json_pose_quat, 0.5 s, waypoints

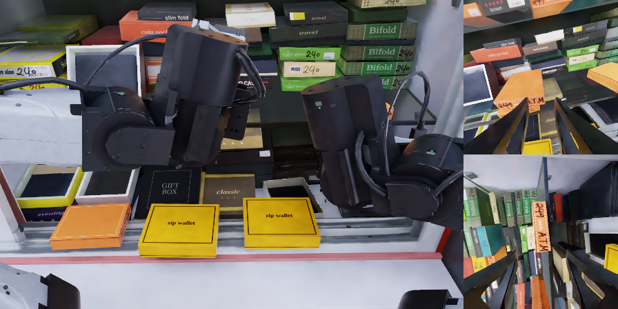R 239 -162 260, 96 -25 -14, -13 4 -99, 75. L 254 34 304, 99 -4 -13, -6 -99 -16, 40. Camera -228 -9 495, 85 3 -52, 4 -100 -1
{"right": {"position": [0.239, -0.162, 0.260], "rotation": [0.404, -0.460, 0.599, -0.516], "gripper": 0.075}, "left": {"position": [0.254, 0.034, 0.304], "rotation": [0.039, -0.749, 0.076, -0.657], "gripper": 0.040}}

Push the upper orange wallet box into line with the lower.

{"right": {"position": [0.240, -0.161, 0.260], "rotation": [0.403, -0.459, 0.600, -0.516]}, "left": {"position": [0.298, -0.006, 0.274], "rotation": [0.036, -0.868, 0.000, -0.496], "gripper": 0.001}}
